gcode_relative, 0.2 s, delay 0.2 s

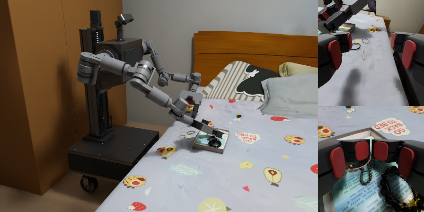R 760 16 588, 47 72 -51, 84 -55 -1, 2. L 498 144 642, 5 -97 -24, -99 -8 9, 106. Base. Camera 976 -1688 1391, -33 88 -34, 94 35 0

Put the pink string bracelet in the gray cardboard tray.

T1 G91 G1 X0.0 Y0.0 Z0.0 A0.0 B0.0 C0.0 S0.0
T2 G91 G1 X3.7 Y-10.0 Z-19.8 A-0.5 B-5.0 C3.7 S106.0
